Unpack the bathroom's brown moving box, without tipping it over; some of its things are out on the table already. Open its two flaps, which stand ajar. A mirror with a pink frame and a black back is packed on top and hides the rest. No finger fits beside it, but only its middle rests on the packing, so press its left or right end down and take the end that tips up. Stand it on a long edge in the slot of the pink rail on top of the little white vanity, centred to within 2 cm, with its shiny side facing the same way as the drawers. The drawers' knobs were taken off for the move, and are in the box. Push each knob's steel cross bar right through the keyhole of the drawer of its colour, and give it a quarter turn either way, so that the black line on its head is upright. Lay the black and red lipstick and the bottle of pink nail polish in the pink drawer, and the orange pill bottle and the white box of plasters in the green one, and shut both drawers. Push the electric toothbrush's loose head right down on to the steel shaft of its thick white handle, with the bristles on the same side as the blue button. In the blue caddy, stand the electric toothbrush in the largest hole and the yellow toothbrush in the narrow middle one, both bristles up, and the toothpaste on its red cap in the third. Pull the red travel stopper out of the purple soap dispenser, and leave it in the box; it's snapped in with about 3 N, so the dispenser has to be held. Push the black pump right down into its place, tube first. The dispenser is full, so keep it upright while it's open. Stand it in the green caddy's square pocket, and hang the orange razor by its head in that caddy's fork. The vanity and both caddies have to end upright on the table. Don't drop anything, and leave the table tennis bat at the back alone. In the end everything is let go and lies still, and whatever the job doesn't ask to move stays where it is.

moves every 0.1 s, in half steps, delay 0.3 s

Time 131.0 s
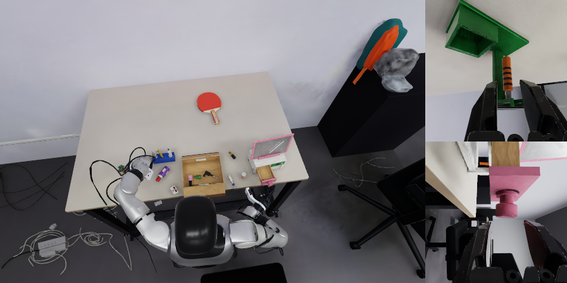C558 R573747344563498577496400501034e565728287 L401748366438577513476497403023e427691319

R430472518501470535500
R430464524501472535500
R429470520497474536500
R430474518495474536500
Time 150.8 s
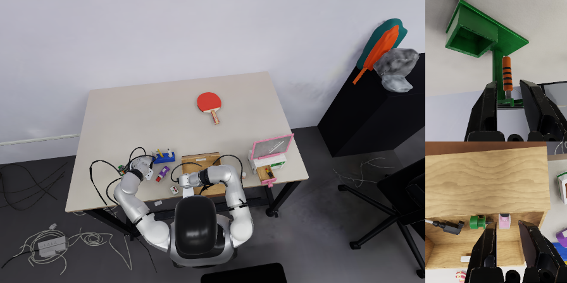C558 R474753352497594533400500492023e515687333 L401748366438577513476497403023e427691319

R500516506
R499530513
R500536515
R500530515
R499524513
R500520508
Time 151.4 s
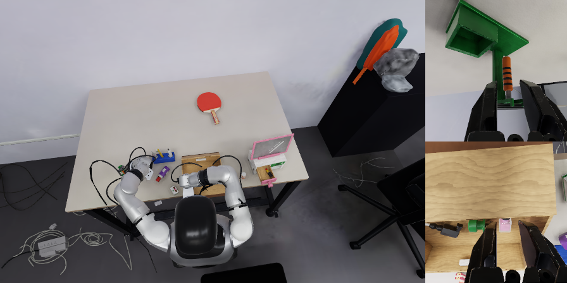C558 R474756354497594534400500492023e515689333 L401748366438577513476497403023e427691319

R500518508
R501514504
R501514504
R501516504
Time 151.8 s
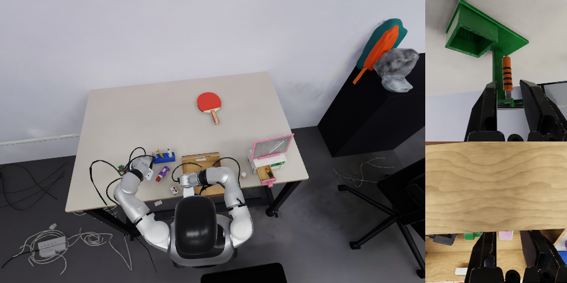C558 R474760356497594534400500492023e514692333 L401748366438577513476497403023e427691319

R501516504
R500510502
R500506500
R501506498
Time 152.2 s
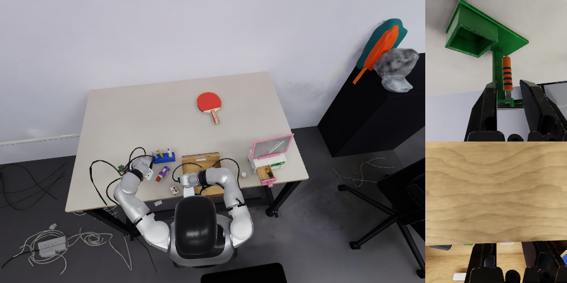C558 R474762357497594534400500492023e513694333 L401748366438577513476497403023e427691319

R501504496
R501504496
R501504496500500500477
R501504498500500500477
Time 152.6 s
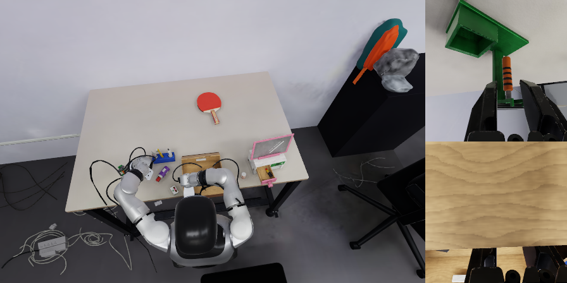C558 R474763357497594534400500492023e513695333 L401748366438577513476497403023e427691319

R501502498500500500487
R500502498500500500487
R500502498500500500487
hold
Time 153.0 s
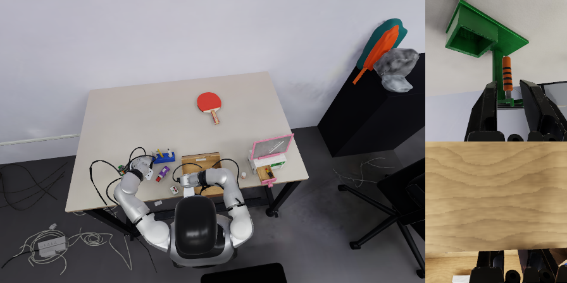C558 R474763357497594534400500492014e513695333 L401748366438577513476497403023e427691319

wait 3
R500458498
R500412498
R524398498495496503490
R549412498492494508490
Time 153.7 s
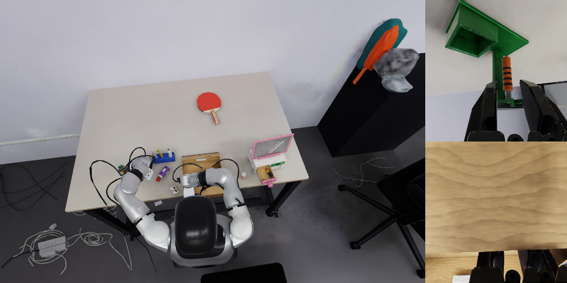C558 R474763357497594535400500491014e514693333 L401748366438577513476497403023e427691319

R567446497490490509490
R567466495490486509490
R566478500492484508490
R571480504494486508490
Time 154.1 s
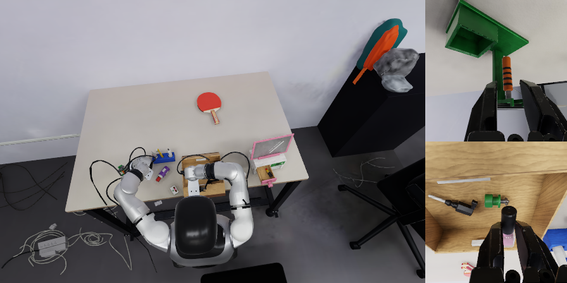C558 R483746359495594532400497491014e525683333 L401748366438577513476497403023e427691319

R573480504496486507490
R573478504495486505490
R574480506495486505490
R574482506495488505490e559504472
